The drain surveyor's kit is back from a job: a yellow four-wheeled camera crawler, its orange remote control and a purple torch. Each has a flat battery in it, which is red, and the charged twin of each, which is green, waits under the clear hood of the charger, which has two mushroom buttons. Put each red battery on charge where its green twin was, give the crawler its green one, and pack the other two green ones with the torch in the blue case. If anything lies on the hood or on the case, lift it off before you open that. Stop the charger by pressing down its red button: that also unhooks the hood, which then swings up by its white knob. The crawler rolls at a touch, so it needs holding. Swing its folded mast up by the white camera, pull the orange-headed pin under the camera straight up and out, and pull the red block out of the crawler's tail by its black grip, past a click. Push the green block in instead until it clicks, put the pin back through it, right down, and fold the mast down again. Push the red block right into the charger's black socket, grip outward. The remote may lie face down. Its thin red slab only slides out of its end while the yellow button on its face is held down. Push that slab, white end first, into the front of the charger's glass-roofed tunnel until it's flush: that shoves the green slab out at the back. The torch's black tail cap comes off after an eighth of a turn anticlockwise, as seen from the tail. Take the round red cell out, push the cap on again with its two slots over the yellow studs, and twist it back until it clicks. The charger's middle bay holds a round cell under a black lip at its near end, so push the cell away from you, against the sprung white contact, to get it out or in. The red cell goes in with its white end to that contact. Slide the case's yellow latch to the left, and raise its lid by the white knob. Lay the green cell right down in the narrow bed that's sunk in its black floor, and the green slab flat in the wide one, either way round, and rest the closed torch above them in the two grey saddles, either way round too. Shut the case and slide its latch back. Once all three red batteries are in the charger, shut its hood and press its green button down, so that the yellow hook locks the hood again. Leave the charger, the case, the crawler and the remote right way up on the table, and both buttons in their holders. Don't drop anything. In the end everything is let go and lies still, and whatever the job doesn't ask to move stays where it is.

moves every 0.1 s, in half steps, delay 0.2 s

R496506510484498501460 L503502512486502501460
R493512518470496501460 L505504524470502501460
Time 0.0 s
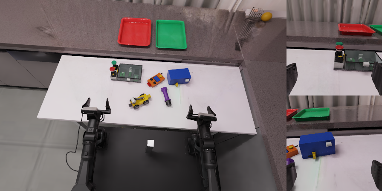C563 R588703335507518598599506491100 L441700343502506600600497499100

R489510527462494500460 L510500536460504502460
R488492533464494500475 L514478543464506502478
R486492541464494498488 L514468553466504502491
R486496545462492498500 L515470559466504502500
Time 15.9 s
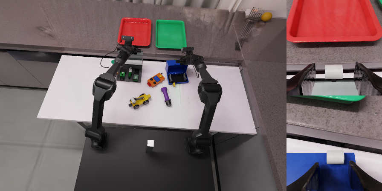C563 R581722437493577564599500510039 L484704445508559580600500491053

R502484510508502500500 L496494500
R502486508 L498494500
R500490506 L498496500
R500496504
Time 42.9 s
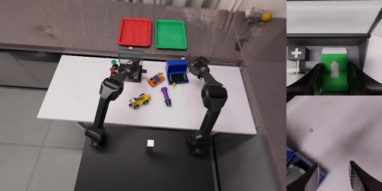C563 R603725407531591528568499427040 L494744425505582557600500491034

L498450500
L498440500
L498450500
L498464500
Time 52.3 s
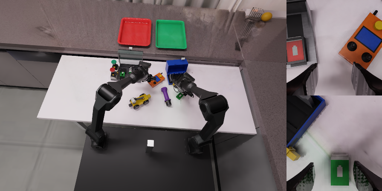C563 R576733379529591531569503428051 L508726398512587548597499477045

R499526472492502494500 L429540521490488504500
R499526470492502494500 L423544522490490504500
R501524472492502494500 L435540519490490504500
R503524474492502494500 L447540514490494504500
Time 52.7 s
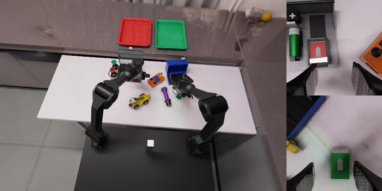C563 R574733377528591531569503428051 L497727403508587548599499485045

R505524476492502494500 L455542512490496504500
R507524478492502494500 L458544510490496504500
R507522478492502494500 L460546506490496504500
R509522480492502494500 L464548504490496504500
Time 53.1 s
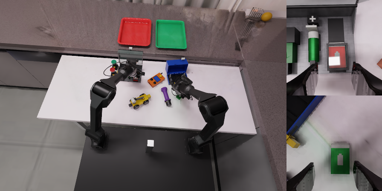C563 R572734376528591532569504428051 L489728406506587548599499488045

R509522480492502492500 L470548501490498504500
R509522480490502492500 L474548501490498502500
R509522480490502492500 L476548499488498503500
R511522479490502494500 L476548499488498503500
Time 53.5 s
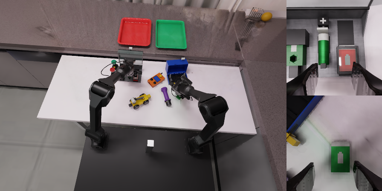C563 R572734375528591532569504428051 L484729408505587549599500489045

R509522480490502494500 L476546499488496503500
R511522479490502494500 L482544497490498502500
R511522479490502492500 L488542495490498502500
R511522479490502492500 L492542492490498502500
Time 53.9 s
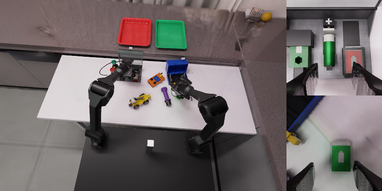C563 R571734375528591532570504428051 L482730409505587548599500490045

R511524479490504494500 L492540492490498502500
R511520483492504494500 L492540492488498503500
R511516485494504494500 L492540492488498503500
R508510490496502496500 L494532494490498502500
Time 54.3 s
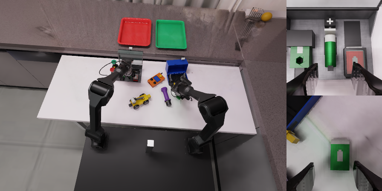C563 R571735374528591531570503428051 L481731409505588548600500490045

R506506496 L494518496494500502500
R504502498 L496508496
hold
hold
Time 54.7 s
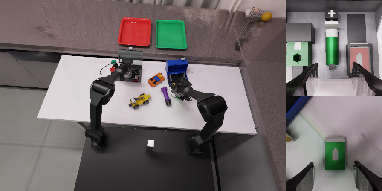C563 R572737373530591529569501427051 L481735409504589545600500491045

hold
hold
hold
hold
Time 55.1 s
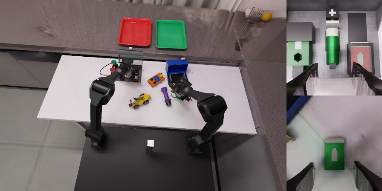C563 R572737373530591529569500428051 L480735409504589544600500490045

R506514508500502500500 L500514508500498500487
R513526511 L499526514500498500487
R515532513 L499530518502498500493
R513530515 L501524522
